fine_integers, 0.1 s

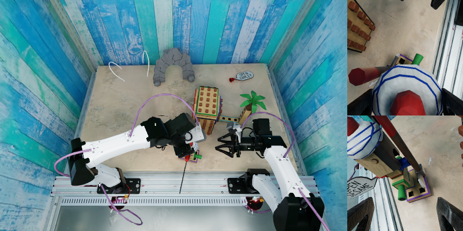R 150 -154 153, 16 91 -39, 82 -34 -47, 60. L 134 -23 189, 12 -48 -87, -97 -25 0, 68. Camera -152 25 943, 49 2 -87, 0 -100 -2
15045,-15430,15318,-18677,-8662,-7740,5957,13424,-2265,18906,21831,-16975,5812,6751

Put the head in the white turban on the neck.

15045,-15430,15318,-18663,-8666,-7746,6022,13540,-2598,17162,22014,-17101,5482,2686
